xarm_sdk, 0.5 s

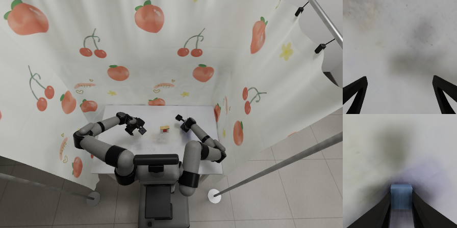R 438 -182 17, 16 20 -97, 78 -63 0, 26. L 369 182 134, -9 -9 -99, -74 68 0, 89. Camera -199 -46 1370, 50 -2 -87, -2 -100 1
right.set_servo_cartesian([437.8, -181.8, 17.3, 179.9, -14.8, 51.1])
right.set_gripper_position(245)
left.set_servo_cartesian([368.5, 181.5, 133.8, 179.8, -7.0, -132.7])
left.set_gripper_position(841)

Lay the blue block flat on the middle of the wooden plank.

right.set_servo_cartesian([436.6, -180.7, 55.1, 179.9, -14.9, 51.0])
right.set_gripper_position(168)
left.set_servo_cartesian([368.7, 181.6, 134.0, 179.7, -6.9, -132.7])
left.set_gripper_position(850)
